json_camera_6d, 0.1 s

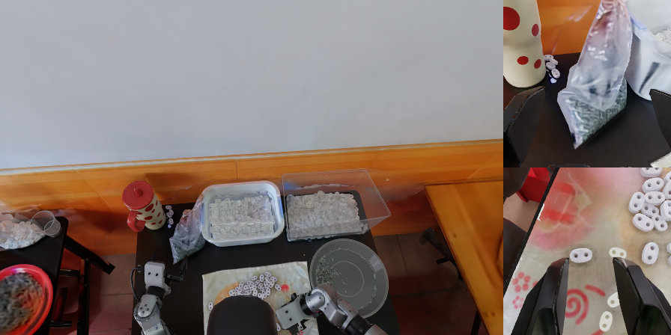R 87 438 935, -58 62 54, -42 -79 45, 31. L -234 259 954, 19 -67 72, 98 14 -13, 82. Camera 1076, 1 -49 -87
{"right": {"position": [0.087, 0.438, 0.935], "rotation": [-0.700, -0.037, -0.713, -0.419, -0.787, 0.453], "gripper": 0.031}, "left": {"position": [-0.234, 0.259, 0.954], "rotation": [0.015, -0.732, -0.681, 0.982, 0.139, -0.127], "gripper": 0.082}}

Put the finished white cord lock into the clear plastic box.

{"right": {"position": [0.088, 0.449, 0.936], "rotation": [-0.698, 0.013, -0.716, -0.469, -0.764, 0.444], "gripper": 0.031}, "left": {"position": [-0.234, 0.259, 0.954], "rotation": [0.016, -0.732, -0.681, 0.982, 0.139, -0.127], "gripper": 0.082}}
